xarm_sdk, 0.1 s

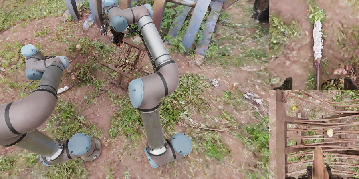R 644 79 378, 10 -5 -99, -83 55 -11, 25. L 482 549 215, 13 -2 -99, 86 50 11, 88. Camera -145 -40 1075, 51 2 -86, 0 -100 -2
right.set_servo_cartesian([643.7, 78.8, 378.1, -173.6, 1.1, -123.5])
right.set_gripper_position(246)
left.set_servo_cartesian([481.8, 548.7, 214.9, 173.9, 4.9, 119.9])
left.set_gripper_position(850)

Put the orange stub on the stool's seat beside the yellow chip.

right.set_servo_cartesian([625.7, 106.0, 387.0, -173.5, 1.0, -120.4])
right.set_gripper_position(1)
left.set_gripper_position(847)
